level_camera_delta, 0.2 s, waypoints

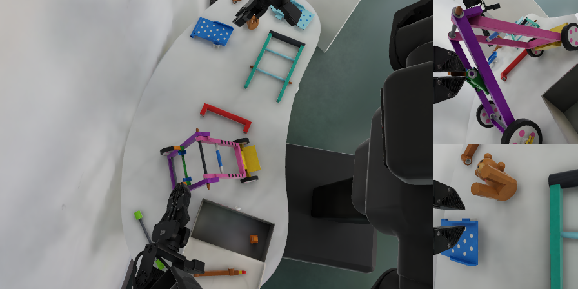R 75 880 670, -44 88 20, -41 0 -91, 24. L -94 782 70, 13 44 89, -80 58 -16, 8. Camera 963, 0 97 24, 100 0 0

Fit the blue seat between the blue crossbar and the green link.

R502502500500500499501 L500500500500500500492
